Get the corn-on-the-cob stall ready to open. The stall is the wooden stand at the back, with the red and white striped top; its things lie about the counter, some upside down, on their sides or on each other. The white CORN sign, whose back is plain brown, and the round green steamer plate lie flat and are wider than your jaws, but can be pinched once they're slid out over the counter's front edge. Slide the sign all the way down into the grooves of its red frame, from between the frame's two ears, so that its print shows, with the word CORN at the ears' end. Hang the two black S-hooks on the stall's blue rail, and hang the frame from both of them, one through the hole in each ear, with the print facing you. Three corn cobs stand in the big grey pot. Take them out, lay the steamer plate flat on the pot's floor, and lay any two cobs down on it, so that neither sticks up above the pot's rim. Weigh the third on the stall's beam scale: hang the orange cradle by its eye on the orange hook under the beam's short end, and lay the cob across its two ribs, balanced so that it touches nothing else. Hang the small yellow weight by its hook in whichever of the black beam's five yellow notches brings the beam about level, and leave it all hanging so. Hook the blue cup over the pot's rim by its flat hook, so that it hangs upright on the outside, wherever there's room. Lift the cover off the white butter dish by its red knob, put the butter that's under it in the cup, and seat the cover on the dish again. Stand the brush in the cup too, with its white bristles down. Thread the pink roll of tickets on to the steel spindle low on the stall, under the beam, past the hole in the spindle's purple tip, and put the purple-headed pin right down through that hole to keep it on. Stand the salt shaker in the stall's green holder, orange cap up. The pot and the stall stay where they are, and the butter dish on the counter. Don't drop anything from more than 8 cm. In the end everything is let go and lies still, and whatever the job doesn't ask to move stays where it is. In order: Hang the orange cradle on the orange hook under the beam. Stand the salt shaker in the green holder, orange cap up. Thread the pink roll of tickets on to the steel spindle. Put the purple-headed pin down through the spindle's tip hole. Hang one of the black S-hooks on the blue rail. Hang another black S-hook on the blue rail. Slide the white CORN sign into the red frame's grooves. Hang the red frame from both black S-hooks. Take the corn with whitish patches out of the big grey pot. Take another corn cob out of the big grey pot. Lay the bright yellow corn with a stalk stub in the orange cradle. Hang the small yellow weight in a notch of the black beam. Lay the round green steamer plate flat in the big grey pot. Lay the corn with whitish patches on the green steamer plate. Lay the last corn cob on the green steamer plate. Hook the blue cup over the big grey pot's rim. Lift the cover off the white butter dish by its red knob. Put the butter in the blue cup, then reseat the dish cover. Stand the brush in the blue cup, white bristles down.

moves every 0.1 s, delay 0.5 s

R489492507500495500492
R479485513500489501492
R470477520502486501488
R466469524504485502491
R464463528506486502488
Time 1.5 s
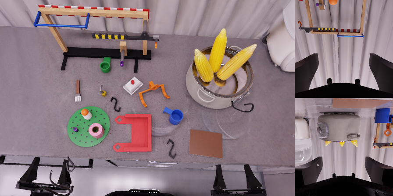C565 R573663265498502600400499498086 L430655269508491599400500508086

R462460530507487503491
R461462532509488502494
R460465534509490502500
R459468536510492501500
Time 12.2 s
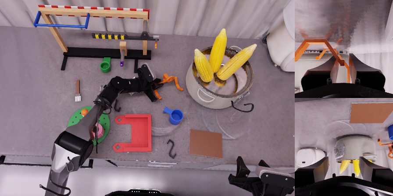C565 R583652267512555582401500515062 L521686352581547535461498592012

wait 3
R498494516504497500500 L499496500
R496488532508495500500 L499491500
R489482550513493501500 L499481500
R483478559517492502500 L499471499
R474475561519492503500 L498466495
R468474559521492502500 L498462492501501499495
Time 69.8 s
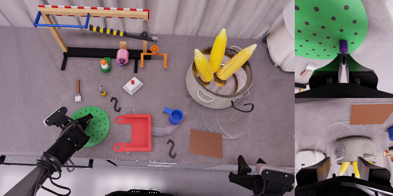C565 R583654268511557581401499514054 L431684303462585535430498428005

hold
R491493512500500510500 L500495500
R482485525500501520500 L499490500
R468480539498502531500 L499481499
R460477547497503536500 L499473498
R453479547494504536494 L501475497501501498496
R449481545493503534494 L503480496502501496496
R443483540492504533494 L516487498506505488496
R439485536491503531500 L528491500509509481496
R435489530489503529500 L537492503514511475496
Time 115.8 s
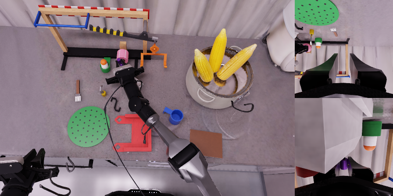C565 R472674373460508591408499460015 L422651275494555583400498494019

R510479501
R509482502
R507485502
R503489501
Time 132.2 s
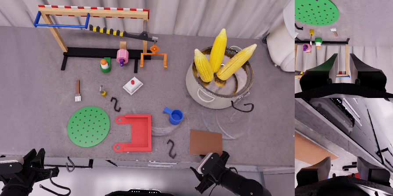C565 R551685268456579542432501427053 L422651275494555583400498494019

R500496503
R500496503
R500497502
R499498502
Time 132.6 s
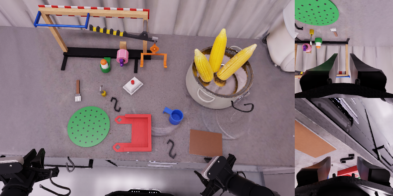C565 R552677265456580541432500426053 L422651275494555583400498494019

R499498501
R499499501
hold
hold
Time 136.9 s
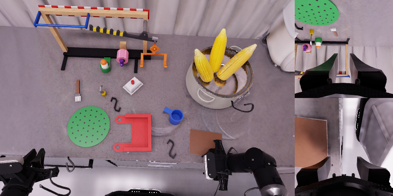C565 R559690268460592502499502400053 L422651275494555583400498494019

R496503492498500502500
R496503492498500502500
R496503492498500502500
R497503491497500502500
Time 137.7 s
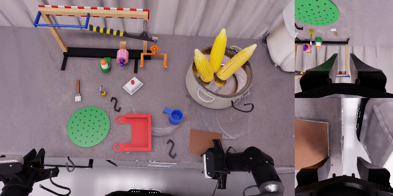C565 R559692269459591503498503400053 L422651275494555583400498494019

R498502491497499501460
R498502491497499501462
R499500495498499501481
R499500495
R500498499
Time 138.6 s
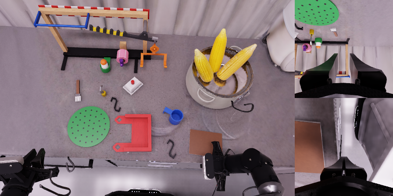C565 R558693267458591501498500400000 L422651275494555583400498494019

R500498502
R500499502
hold
hold
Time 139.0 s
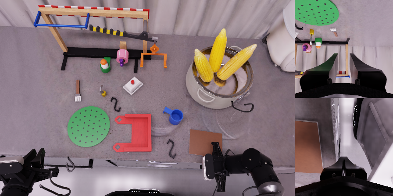C565 R557693266457590500499499400000 L422651275494555583400498494019

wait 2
R500500500500500500540
R500500500501500500540
R500500500501500500540
R501501503502501499522
R501501502501501499508
hold
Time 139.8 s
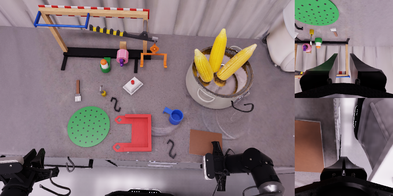C565 R558693267457590500499500400012 L422651275494555583400498494019

hold
hold
hold
R500487499501501499500
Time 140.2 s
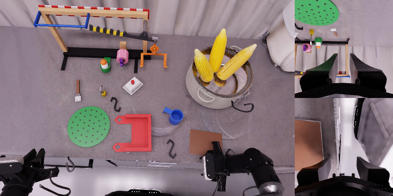C565 R558692267457590501499500400052 L422651275494555583400498494019

R501474499503502499500
R502465498508504497500
R503462496512505494500
R505463492515507493500
R505465490516508492500
R505467489516508492500
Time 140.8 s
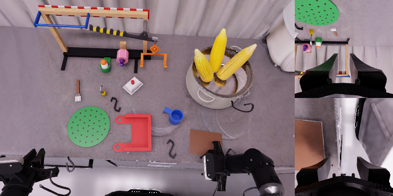C565 R558690267459591504497503400053 L422651275494555583400498494019

R506469488516508492500
R505480494511506495500
R504489501506504497500
R503495507503502498500
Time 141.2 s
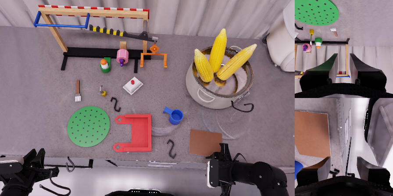C565 R559679265465592518492517402053 L422651275494555583400498494019

R503497508503502499500
R502497509503501499500
R502496509503501499500
R502497509503501499500
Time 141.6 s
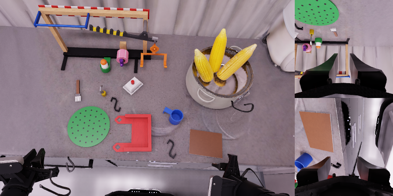C565 R560670259474591533487531406053 L422651275494555583400498494019

R501497508
R500498506
R500499503
hold
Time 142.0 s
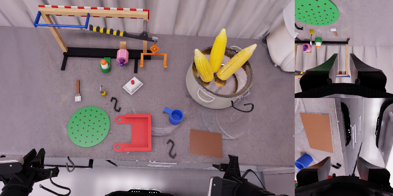C565 R560670259475591534487531406053 L422651275494555583400498494019

hold
hold
R505511506493505504481
R510522511486510508481
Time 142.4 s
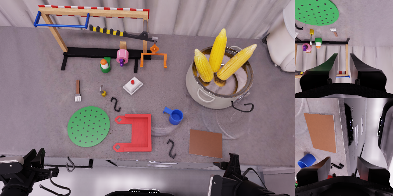C565 R561669261476590536487533407053 L422651275494555583400498494019

R514528513483514512474
R514528513483515515482
R511524509486513514492
R507520505489511513500
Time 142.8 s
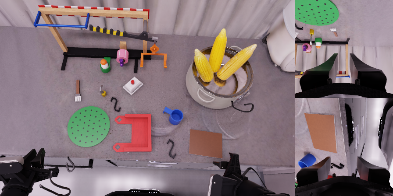C565 R561669261476590535486533407049 L422651275494555583400498494019

R501511499493506509500
R497505495496502507500
R494501492498500505500
R493500491498499504500
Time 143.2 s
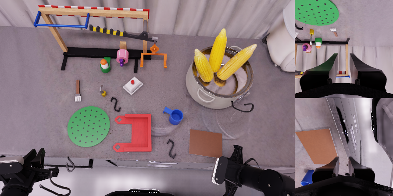C565 R567679267469592523466511407018 L422651275494555583400498494019

R492500491497499504500
R492500491497499504500
R493500492498499504500
R495499493498499503500
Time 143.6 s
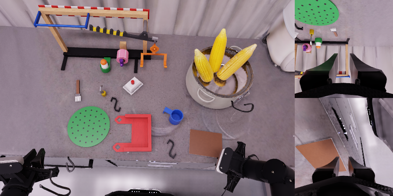C565 R570682269466592521459506409018 L422651275494555583400498494019

R497499496
R498499498
hold
hold
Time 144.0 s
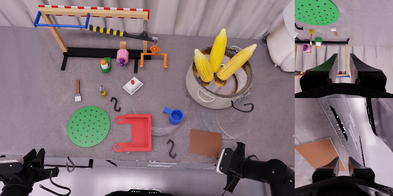C565 R569682268465591520459505409018 L422651275494555583400498494019

hold
R499508500
R499515500499499501500
R499518501
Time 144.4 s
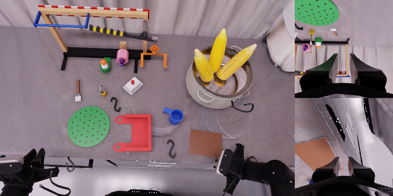C565 R568682267463591519460503408018 L422651275494555583400498494019

R500517503499499501500
R501514503
R501512503
R501512503
R501512502
R501511502
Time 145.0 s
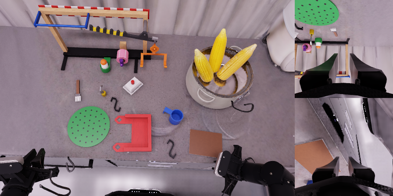C565 R567685266461590518461502408018 L422651275494555583400498494019

R501510502
R501509502
R500507501
R500505501
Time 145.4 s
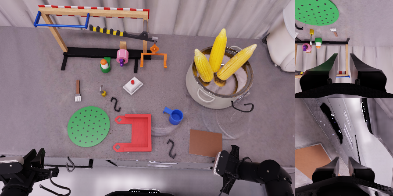C565 R567689267460590517461500408018 L422651275494555583400498494019

R500503501
R501503500
R501503500
R500503500
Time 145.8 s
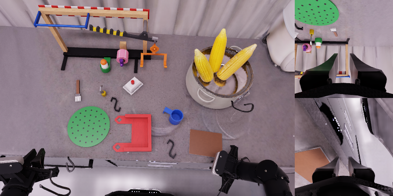C565 R567692267460590517461501408018 L422651275494555583400498494019

R500502500499500499483
R500501500499500499483
R501501500499500500495
hold
hold
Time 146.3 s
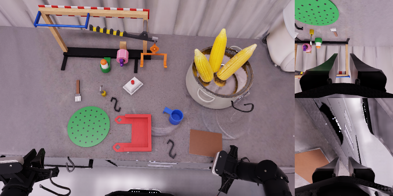C565 R567692267461590517461500408018 L422651275494555583400498494019

hold
hold
hold
hold
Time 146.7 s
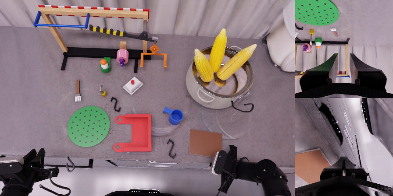C565 R567693267460590517461500408000 L422651275494555583400498494019

hold
R500499500501500500517
R500499500500500500517
R500499500500500500511
R501500503
R501500503
R501500503
R502486503
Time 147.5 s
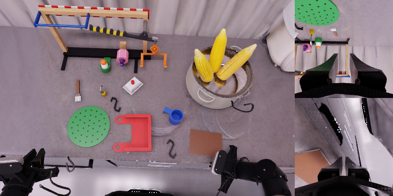C565 R567693267460590516461499408011 L422651275494555583400498494019

R502472502502501499500
R503461497506504496500
R501458488508506493500
R501463483510507491500
R501467482511508490500
R501471484511508490500
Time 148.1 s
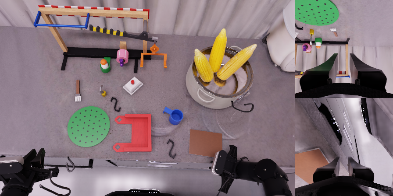C565 R567691267461590517461500408017 L422651275494555583400498494019

R502473486511508490500
R503483492507506493500
R504492498504504497500
R503497502
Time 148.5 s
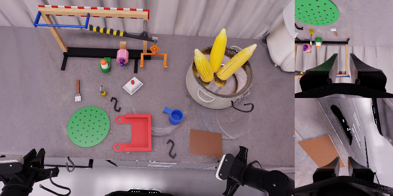C565 R569677265471591530456515412017 L422651275494555583400498494019

R503498504
R502499504
R502499504
R502498504
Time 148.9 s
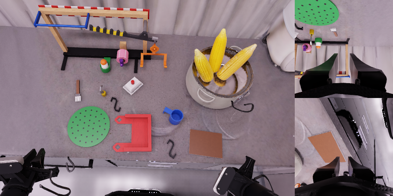C565 R568670260481590540452528417017 L422651275494555583400498494019

R502499504
R502499504
R502499503
hold
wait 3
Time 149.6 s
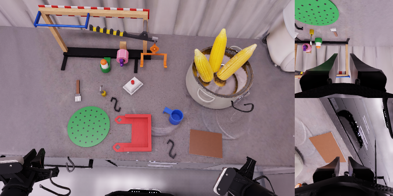C565 R568669260482589541452529417017 L422651275494555583400498494019

R499510505494497502500
R498520510489494505500
R496527513486491509500
R494528513486491513500
R493523510489492513500
R492518506492493512500
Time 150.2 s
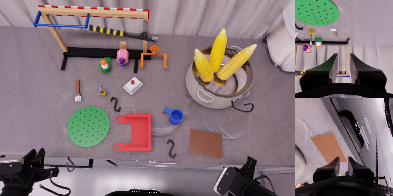C565 R569670261482590541452528417017 L422651275494555583400498494019

R492509501495495509500
R492503497497497506500
R492499495498498504500
R491498494499498504500
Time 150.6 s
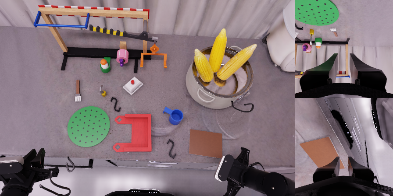C565 R570678265472593526456512411017 L422651275494555583400498494019

R491497494499498504500
R491498493498498504500
R492498493498499503500
R494499493498499502500
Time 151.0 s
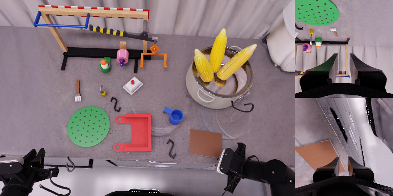C565 R570683268466592521459505409017 L422651275494555583400498494019

R496499495
R497500496
R498500498
R499501499
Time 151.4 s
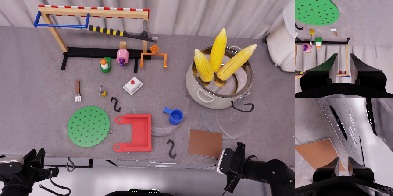C565 R569682268465591521459505409017 L422651275494555583400498494019

hold
hold
hold
hold
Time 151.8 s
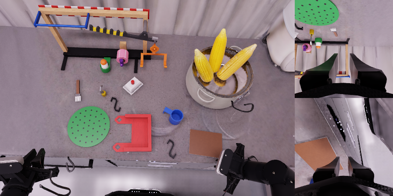C565 R568682267463591519460503408017 L422651275494555583400498494019

R499508500499500501500
R499515500
R499519501499499501500
R500518503500499501500
R501514503
R501511503
R501510503
R501510503
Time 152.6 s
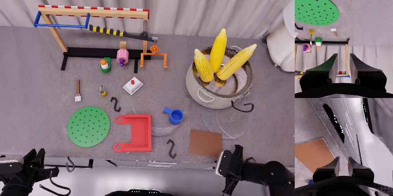C565 R567685266462591518459501409017 L422651275494555583400498494019

R501510502
R501509502
R501508502
R501506502
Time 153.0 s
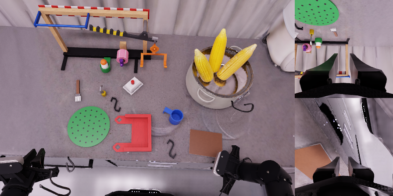C565 R567689266461590517460500408017 L422651275494555583400498494019

R501504501
R501503501
R501502501
R501502501
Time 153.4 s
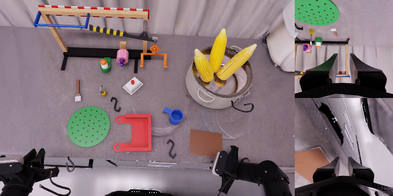C565 R567691267461590518459500409017 L422651275494555583400498494019

R501502501
R501502501499499500484
R501501500499499500484
hold
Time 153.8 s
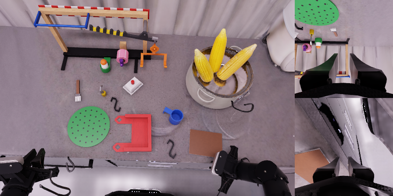C565 R567692267461590518459500409017 L422651275494555583400498494019

hold
hold
hold
hold
hold
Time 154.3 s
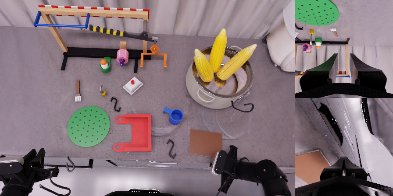C565 R567693267461590517460500408000 L422651275494555583400498494019

hold
hold
hold
R499500499500500500517
R500500499500500500517
R500500500500500500511
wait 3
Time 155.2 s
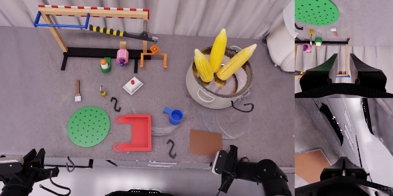C565 R567693267461590517460500408003 L422651275494555583400498494019

R502487501
R503472501502501499500
R503463498505503496500
R502461493507505494500
R503464488509508492500
R502466486512509490500
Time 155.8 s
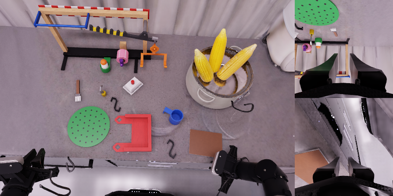C565 R567692267460590516461499408017 L422651275494555583400498494019

R503468486513510489500
R504469487514510489500
R504479493509508493500
R504489500506505496500
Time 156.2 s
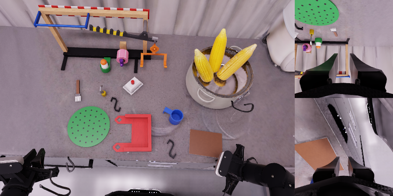C565 R568681267466591524459509409017 L422651275494555583400498494019

R504495505503503498500
R504496507503502499500
R504496507503502499500
R504496507503502499500
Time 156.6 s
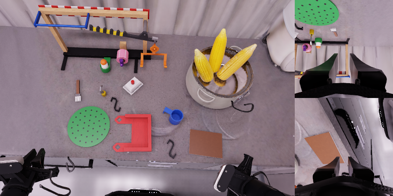C565 R568671260479590538454525415017 L422651275494555583400498494019

R503497507503502499500
R502498506503502499500
R502498505
R501499503
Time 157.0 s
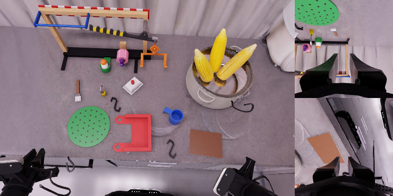C565 R568670259482590539453527416017 L422651275494555583400498494019

hold
hold
hold
hold
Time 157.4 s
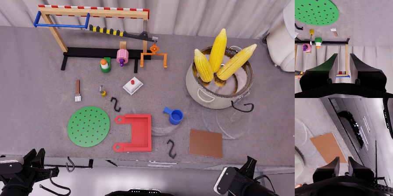C565 R569669260483589541452529417017 L422651275494555583400498494019

R500505504496509501508
R500511508493518502508
R498514512493525502512
R497514515495528502509
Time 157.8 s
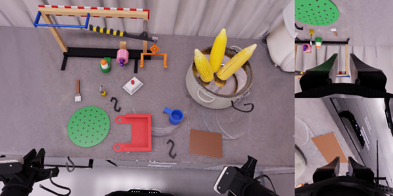C565 R569669261483589542451530418017 L422651275494555583400498494019

R493512518499528502512
R490511519501527502508
R484509520505525503511
R481507520507523504508
R475505520509521506510
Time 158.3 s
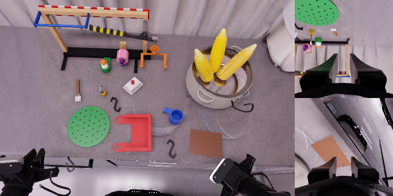C565 R568672263489591539437524426030 L422651275494555583400498494019

R470504519510519508507
R463503516511516510500
R458502513512514512500
R457500508511512514500
